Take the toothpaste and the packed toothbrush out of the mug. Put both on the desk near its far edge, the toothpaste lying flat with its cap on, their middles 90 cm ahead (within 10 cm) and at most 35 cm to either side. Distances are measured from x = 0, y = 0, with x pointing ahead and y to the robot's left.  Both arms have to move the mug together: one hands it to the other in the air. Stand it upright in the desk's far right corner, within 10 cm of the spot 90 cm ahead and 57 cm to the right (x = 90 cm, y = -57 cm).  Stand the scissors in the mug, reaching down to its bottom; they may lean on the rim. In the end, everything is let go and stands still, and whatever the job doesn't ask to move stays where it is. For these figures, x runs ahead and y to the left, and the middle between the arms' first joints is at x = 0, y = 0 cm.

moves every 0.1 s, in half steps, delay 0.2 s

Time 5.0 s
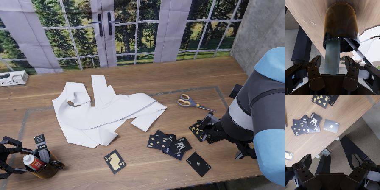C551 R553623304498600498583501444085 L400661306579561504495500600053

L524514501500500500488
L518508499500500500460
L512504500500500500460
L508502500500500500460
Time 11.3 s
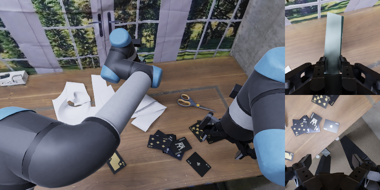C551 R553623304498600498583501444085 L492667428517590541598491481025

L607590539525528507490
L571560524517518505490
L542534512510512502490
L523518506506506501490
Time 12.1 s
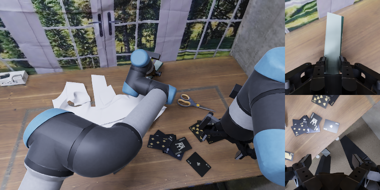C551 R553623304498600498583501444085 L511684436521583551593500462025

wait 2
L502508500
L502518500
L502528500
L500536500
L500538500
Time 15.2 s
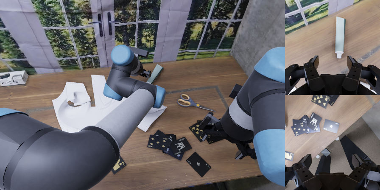C551 R553623304498600498583501444085 L496665418521583551592500462060

L494490497
L494492497
L494492499
L496492499
L496494499
L498494500
L498494500
L498494500
L498494500
L498494500
L498494500
L498496500
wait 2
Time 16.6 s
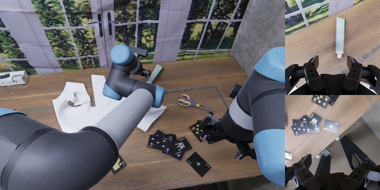C551 R553623304498600498583501444085 L496664418521583552592500462060

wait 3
L491498496
L464488487500498500500
L424474471500494498500
L377456448503492496500
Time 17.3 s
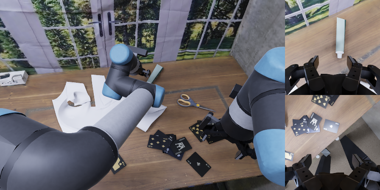C551 R553623304498600498583501444085 L495663418521583552592500462060

L331440423503488494500
L289428391505486495500
L326440406505488495500
L305438380505486495500
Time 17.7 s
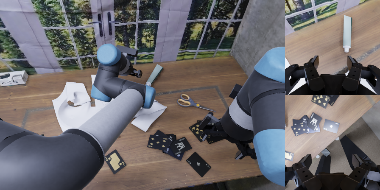C551 R553623304498600498583501444085 L482659412521582553594499465060

L289438348505484495500
L331452372505486495500
L309450338505484495500
L301454304507482495500
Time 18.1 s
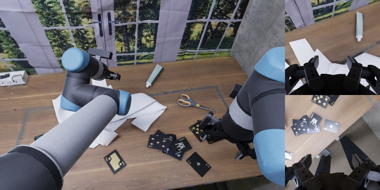C551 R553623304498600498583501444085 L458651398519581555595497470060

L342466336507486495500
L332470301507484495500
L335480275509484496500
L372486317507486497500
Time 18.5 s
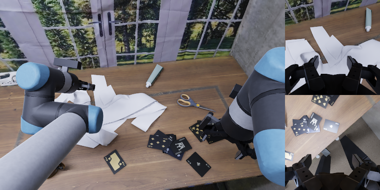C551 R553623304498600498583501444085 L436646378517579558597496477060

L373494291507484497500
L381502278509484498500
L388512261509484498500
L418512311507488497500
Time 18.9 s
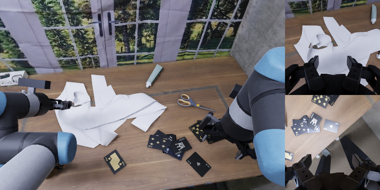C551 R553623304498600498583501444085 L419644354515577562598495483060

L431518318507488497500
L446520335507488497500
L456522353506490499500
L469518382504492499500
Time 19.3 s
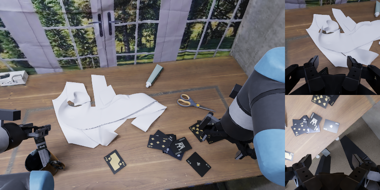C551 R553623304498600498583501444085 L407645329512575565599494489060

L480514421504494501500
L490508453
L494504477
L498502489
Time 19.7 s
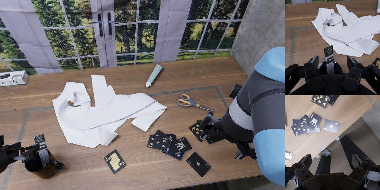C551 R553623304498600498583501444085 L403647314510574567600494492060

L499502496
hold
hold
hold
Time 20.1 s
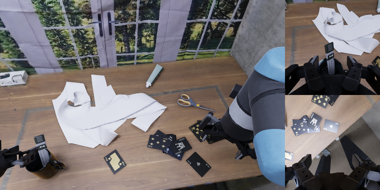C551 R553623304498600498583501444085 L402647312509574567600494493060

hold
L500510502
L502520502
L501528504498500502493
L503534507498500502493
L504534511498500502492
L506534513
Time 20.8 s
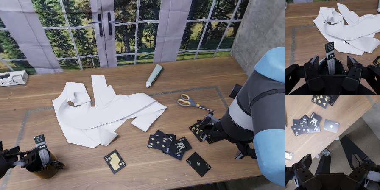C551 R553623304498600498583501444085 L402649312509573567600495493060

L505534517498500500494
L504532521
L506532523
L505532525
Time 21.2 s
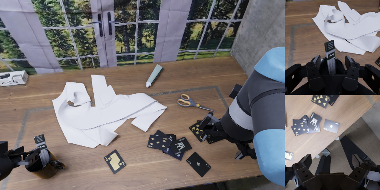C551 R553623304498600498583501444085 L403653313508574567600495493053

L505530525
L505530527
L505528527
L505528529
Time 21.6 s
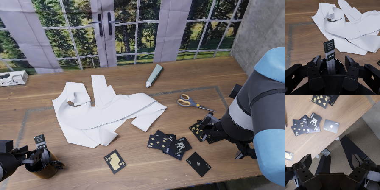C551 R553623304498600498583501444085 L403656316508574566600495493052

L505526527
L505524527
L504520523500500500484
L504516521500500500484
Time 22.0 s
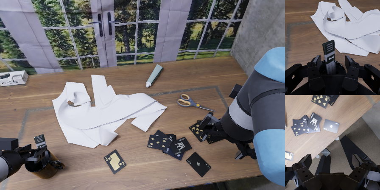C551 R553623304498600498583501444085 L403660318508574566600495493052

L503512517500500500460
L502508513500500500460
L502506509500500500460
L501504506500500500464
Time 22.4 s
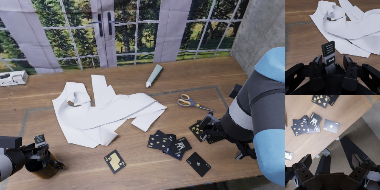C551 R553623304498600498583501444085 L404662320508574566600495494041

L501502506500500500471
L501502506500500500485
L501478506500500500484
L499456508500500500484
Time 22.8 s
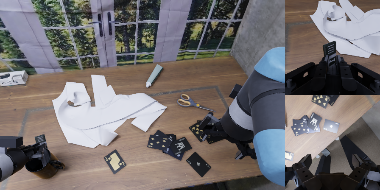C551 R553623304498600498583501444085 L404662321508574567600495494016

L497422518
L495392526
L495364536
L494344542
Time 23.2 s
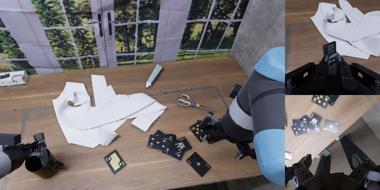C551 R553623304498600498583501444085 L403658322508574566600495494016

L501338549500506500490
L508336556502510500490
L525348570502522500490
L540360581502534500490
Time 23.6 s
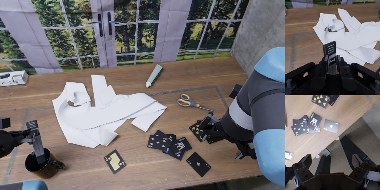C551 R553623304498600498583501444085 L403642327508574566600495493016

L556374592500544500490
L569384600500552500490
L558416580500544500490
L542444557500532500490
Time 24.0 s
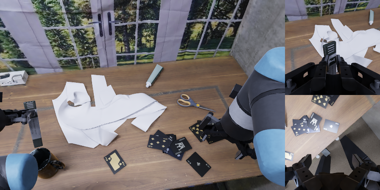C551 R553623304498600498583501444085 L407625336516574565598495482016

L526468533500518500490
L515484519500510500490
L508492510
L507496507
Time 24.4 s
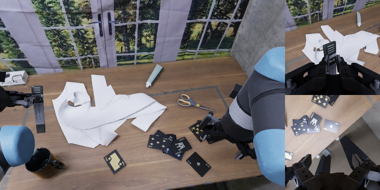C551 R553623304498600498583501444085 L412617343525574562595495468016

L505498505
L506500503
L504500503
L504500503
L504500503
L504500503
L504500503
L504500503
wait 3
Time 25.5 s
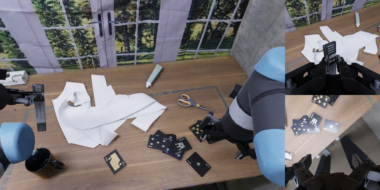C551 R553623304498600498583501444085 L413616344526574562594495466016

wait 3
L499500504
L500504520499506506490
L504510543497512514490
L511518571497520526490
L518528601495530536490
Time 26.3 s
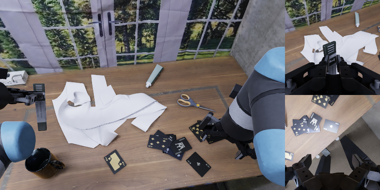C551 R553623304498600498583501444085 L413616345526574562594496465016

L526540629495540548490
L538552656493550558490
L552566677492558566490
L568582692489568571490
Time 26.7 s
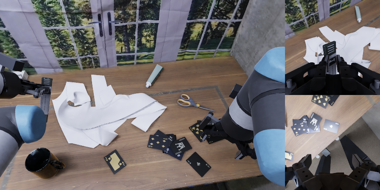C551 R553623304498600498583501444085 L415619356523579558589507455016

L584596701487576577490
L599610706485582581490
L616622705482590584490
L593598654485570566490
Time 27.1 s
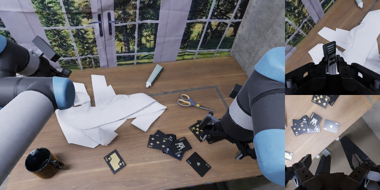C551 R553623304498600498583501444085 L422628378513586549569528433016

L604606648483574566490
L616616642481576568490
L634632643478584573490
L650644642477592577490
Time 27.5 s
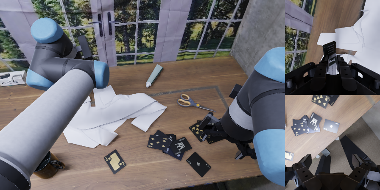C551 R553623304498600498583501444085 L435641399501591541532539414016

L658650632475594579490
L661650616473594576490
L657644597474588572490
L648634579473582566490
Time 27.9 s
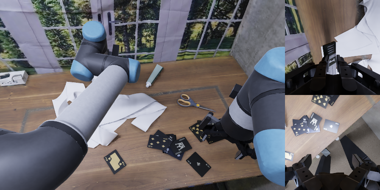C551 R553623304498600498583501444085 L452657417486593535487533407016

L633622562477572559490
L613606548478562551490
L591586534482550541490
L567564523486536530490
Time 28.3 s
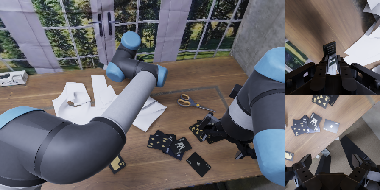C551 R553623304498600498583501444085 L470673427472590533449515415016

L542542514492522519490
L523524506496512511490
L511514504497506506490
L504508501
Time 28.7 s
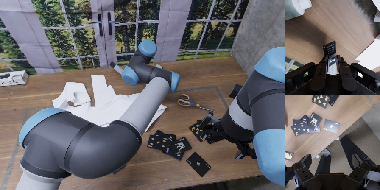C551 R553623304498600498583501444085 L479681430465588533434502425016

L500504500
hold
hold
hold
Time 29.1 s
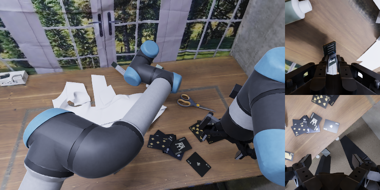C551 R553623304498600498583501444085 L480682431464588532433500426016

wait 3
L500510500
L500518500
L500526500
L500532500
L500536500
L500538500
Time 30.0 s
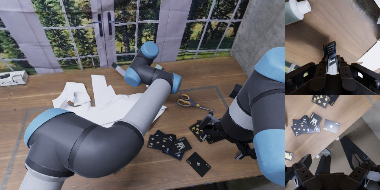C551 R553623304498600498583501444085 L480684431464588532433500426016

L500538500
L500536500
L498530498
L498526498
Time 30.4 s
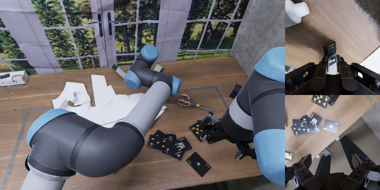C551 R553623304498600498583501444085 L480688431464588532433500426016

L498520498500500500532
L498514498500500500532
L500510498500500500532
L500508498500500500532
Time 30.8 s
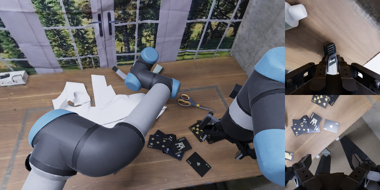C551 R553623304498600498583501444085 L480691431464588532433500426016

L498474498500498500531
L497440495500498500516
L486420477501486496500
L475400463503474494500
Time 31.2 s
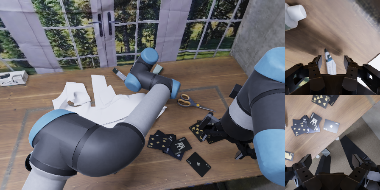C551 R553623304498600498583501444085 L480691431464588532433500426048

L462396444506460491500
L453400428507450487500
L444402418507444485500
L441406412507440485500
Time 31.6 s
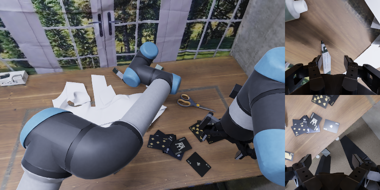C551 R553623304498600498583501444085 L478682427463588529439501420048

L438408409507438485500
L438408409505436485500
L450428430504452489500
L465448451504466491500
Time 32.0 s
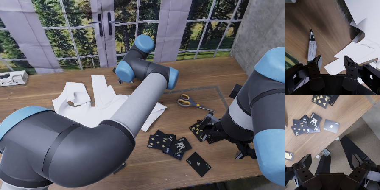C551 R553623304498600498583501444085 L471672417462590523460506408048

L479466470503480494500
L489478484503490496500
L494484491
L495488495
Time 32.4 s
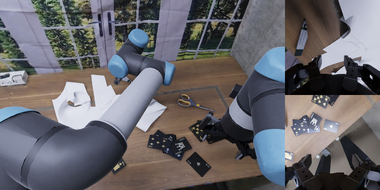C551 R553623304498600498583501444085 L467666410462591517476508403048

L494488497
L496490497
L496490499
L498492500
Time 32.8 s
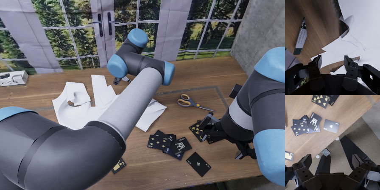C551 R553623304498600498583501444085 L466665410462591517477509403048

L500494500
L500496500
hold
hold
